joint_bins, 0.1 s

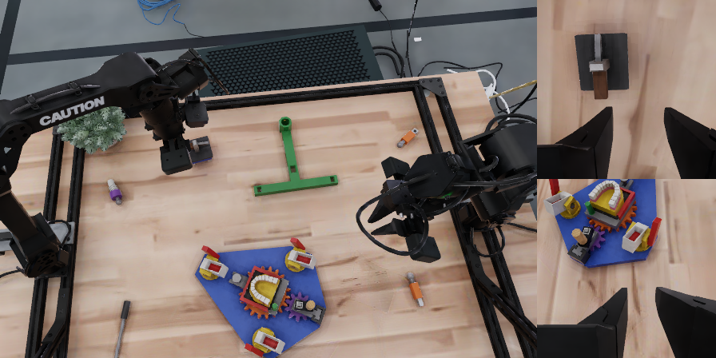R joints 11 55 48 -44 1 11, -44 -194 190, -10 62 -78, 99 2 -11, 19. L joints 35 101 85 -67 1 25, 190 162 133, 5 -8 -100, -99 -15 -4, 32. Camera -247 8 884, 41 -3 -91, -10 -99 -2

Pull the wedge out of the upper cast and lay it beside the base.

129 105 110 137 127 118 58 133 136 134 125 128 130 103
